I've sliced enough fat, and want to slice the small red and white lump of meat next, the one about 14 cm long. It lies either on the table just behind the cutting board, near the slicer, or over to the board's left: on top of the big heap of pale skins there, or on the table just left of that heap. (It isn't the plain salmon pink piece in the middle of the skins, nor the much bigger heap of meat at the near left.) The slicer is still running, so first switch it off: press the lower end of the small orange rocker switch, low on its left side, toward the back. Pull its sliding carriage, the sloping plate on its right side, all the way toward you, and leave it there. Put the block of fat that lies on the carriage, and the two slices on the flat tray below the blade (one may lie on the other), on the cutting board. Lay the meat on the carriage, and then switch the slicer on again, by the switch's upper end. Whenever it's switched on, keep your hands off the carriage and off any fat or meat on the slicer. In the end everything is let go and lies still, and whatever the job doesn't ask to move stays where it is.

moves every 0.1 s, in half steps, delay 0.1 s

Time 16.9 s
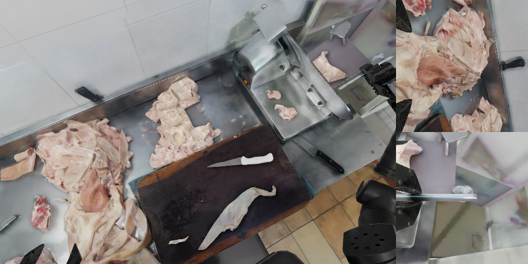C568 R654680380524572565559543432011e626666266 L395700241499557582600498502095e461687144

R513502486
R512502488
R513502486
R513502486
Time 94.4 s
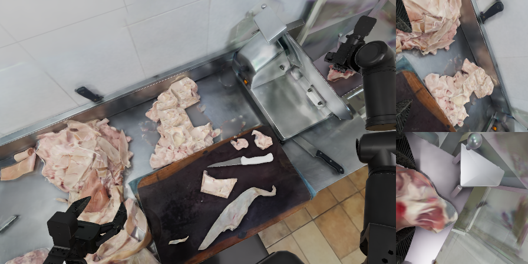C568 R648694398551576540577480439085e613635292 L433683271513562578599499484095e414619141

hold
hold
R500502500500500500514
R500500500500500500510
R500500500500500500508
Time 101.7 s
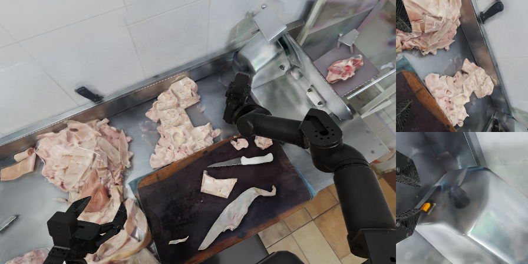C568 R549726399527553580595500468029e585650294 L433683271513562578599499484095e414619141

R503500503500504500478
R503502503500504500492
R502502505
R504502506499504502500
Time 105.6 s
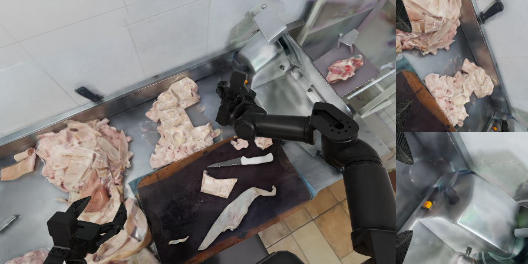C568 R544712389532553578592500462094e590643297 L433683271513562578599499484095e414619141

hold
hold
hold
hold
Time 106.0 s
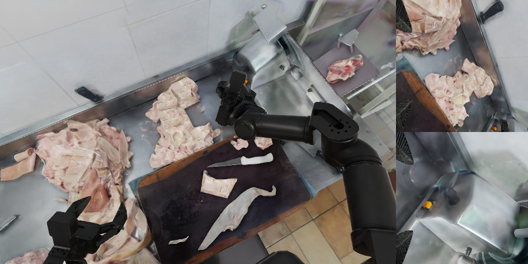C568 R544712389532553578592500462094e590643297 L433683271513562578599499484095e414619141

hold
hold
hold
hold
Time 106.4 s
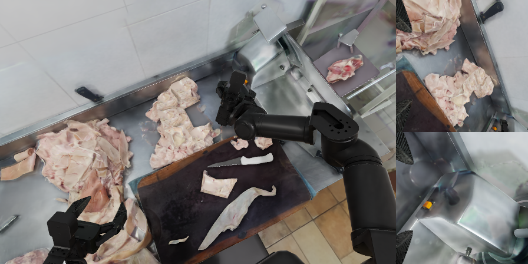C568 R544712389532553578592500462094e590643297 L433683271513562578599499484095e414619141

done
